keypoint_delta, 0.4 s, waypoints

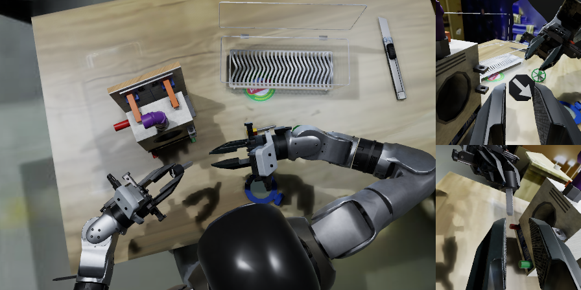R -3 789 108, -98 11 -16, -19 -40 90, 18. L -80 782 82, 76 0 65, 65 -7 -76, 20. Camera 931, 0 99 17, 100 0 0

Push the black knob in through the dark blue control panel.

R512510511501502497500505508 L516508498475549523503528492
